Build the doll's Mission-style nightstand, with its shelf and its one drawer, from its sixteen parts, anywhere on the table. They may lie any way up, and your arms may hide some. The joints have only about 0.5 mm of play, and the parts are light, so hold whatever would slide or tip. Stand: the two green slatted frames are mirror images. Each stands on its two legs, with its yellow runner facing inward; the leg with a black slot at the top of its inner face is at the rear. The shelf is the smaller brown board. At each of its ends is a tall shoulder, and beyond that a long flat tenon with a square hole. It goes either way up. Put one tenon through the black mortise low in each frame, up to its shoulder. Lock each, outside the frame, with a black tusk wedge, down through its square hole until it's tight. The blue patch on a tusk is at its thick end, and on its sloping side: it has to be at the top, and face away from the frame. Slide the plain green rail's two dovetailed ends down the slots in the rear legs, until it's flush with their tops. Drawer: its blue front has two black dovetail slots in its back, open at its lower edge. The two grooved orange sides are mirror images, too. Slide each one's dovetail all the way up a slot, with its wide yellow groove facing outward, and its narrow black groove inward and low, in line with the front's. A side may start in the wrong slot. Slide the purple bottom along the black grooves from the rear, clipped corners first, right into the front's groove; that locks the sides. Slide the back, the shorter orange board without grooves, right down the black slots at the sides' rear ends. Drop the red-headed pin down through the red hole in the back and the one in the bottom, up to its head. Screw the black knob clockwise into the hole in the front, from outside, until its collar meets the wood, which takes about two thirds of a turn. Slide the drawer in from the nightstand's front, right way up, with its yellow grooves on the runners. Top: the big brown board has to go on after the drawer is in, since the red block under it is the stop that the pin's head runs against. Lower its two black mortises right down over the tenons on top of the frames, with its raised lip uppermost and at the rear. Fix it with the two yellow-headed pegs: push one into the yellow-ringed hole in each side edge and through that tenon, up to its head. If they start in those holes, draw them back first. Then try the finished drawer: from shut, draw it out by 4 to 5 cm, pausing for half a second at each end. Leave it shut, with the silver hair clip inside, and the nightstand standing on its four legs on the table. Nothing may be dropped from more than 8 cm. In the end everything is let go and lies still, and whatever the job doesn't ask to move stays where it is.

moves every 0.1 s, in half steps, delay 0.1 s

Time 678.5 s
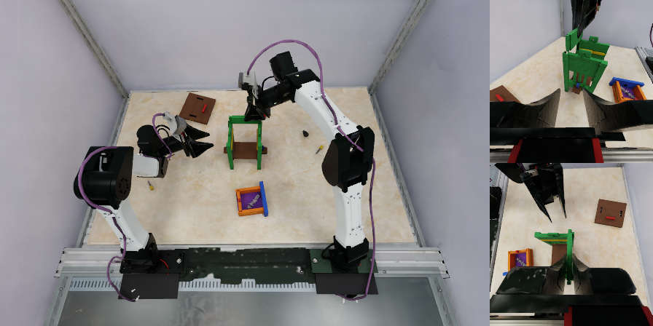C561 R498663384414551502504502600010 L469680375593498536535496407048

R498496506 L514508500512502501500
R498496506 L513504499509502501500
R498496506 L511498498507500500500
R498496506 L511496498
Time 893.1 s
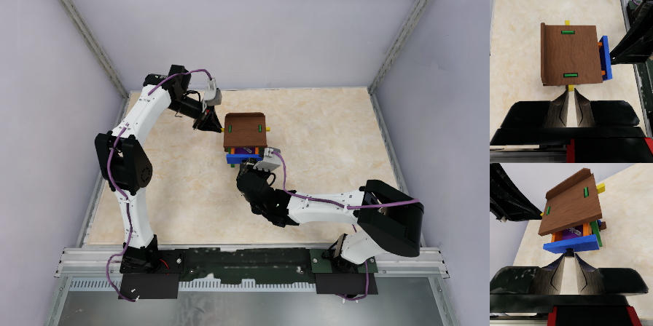C561 R499676348486525596589546501021 L480668376585552492494493400010

R503498521 L503500492
R503498521 L503500492
R504498522 L502500494
R504498522 L502500494
R503498521 L503500492
R503498521 L503500492
R504498522 L502500494
R504498522 L502500494
R504498522498498499490 L503498492
R506498523497494498490 L502500494
R504498522 L502500494
R504498522 L502498494
R502498516 L502500494
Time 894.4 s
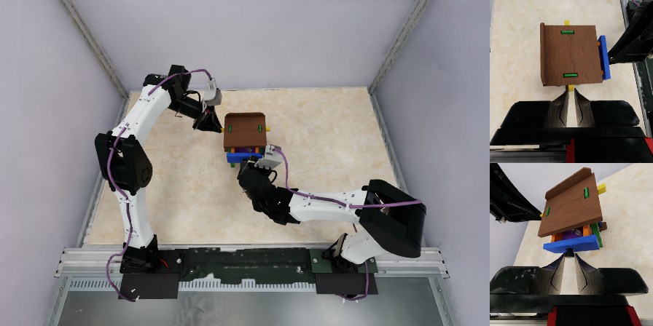C561 R500676349483526595588547503021 L480668376585552491494493400010

R503498514 L502500494
R503498514 L502500494
R501498513 L502500494
R502498511 L503500495
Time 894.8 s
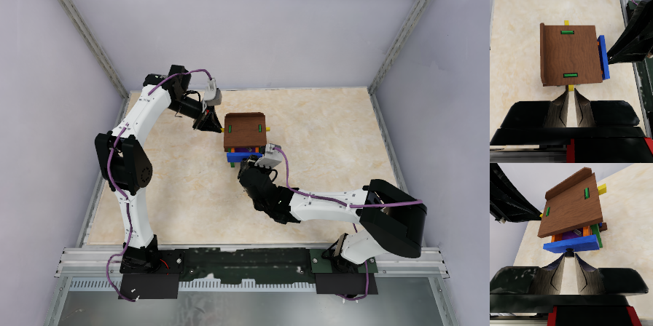C561 R500676349483526595588547503021 L480668376585552491494493400010

R502498511 L503500495
R502498511 L502500494
R501498510 L503500495
R502498508 L502500494
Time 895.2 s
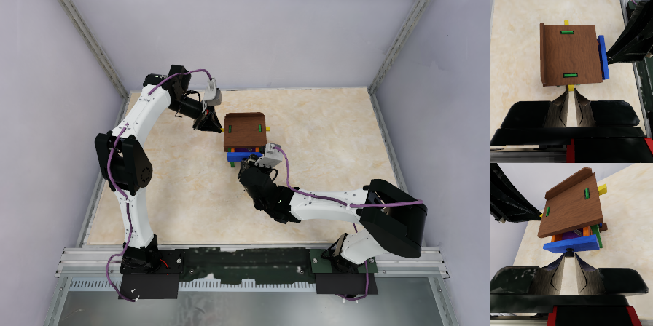C561 R500676350482526595588546503021 L480668376585552491494493400010

R502498508 L503500495
R502498508 L503500495
R502498508 L503500495
R502498508 L502500494
R502498508 L503500495
R502498508 L503500495
R502498508 L503500495
R502498508 L503500495
R500498514 L503500495
R501498520 L503500495
R499498526 L503500495
R500498532 L503500495
R500498536 L503500495
R499498540 L504500493
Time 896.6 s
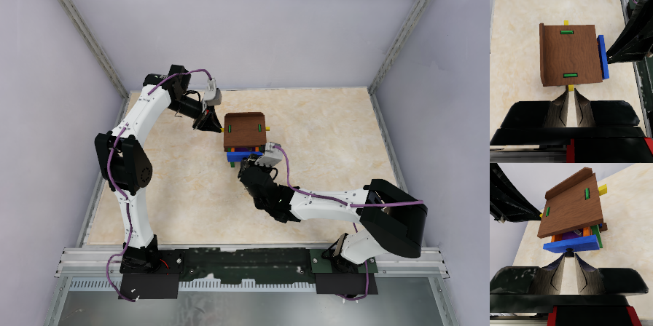C561 R500676350481527594589546504021 L480668376584553492495493400010

R500498543 L506500492
R499500540 L506500492
R497500529 L506500492
R498500528 L506500492
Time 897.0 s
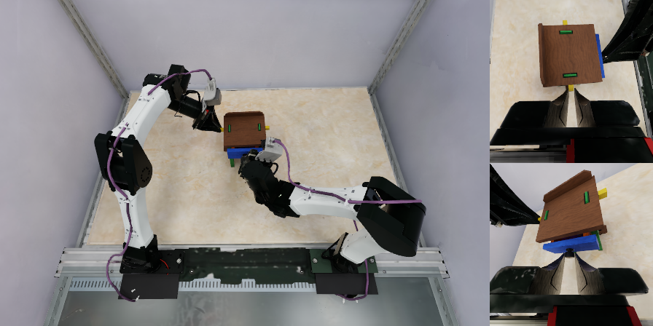C561 R500676354481528594589546504021 L480668376584553492495493400010

R498500528 L506500492
R497500529 L506498492
R497500529 L506498492
R499500526 L506500492
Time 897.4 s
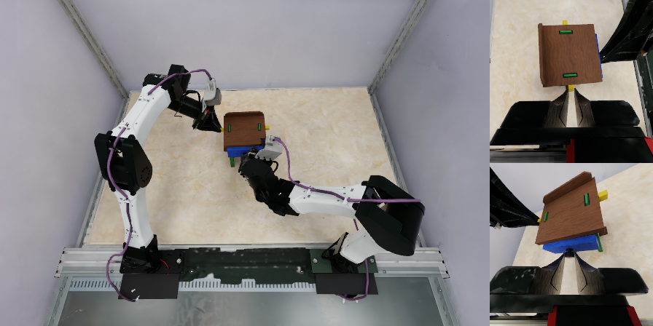C561 R500676355481528594589546504021 L480668376584553492495493400010

R498500518 L506500492
R499500516 L506500492
R497500515 L506500492
R498500513 L506500492
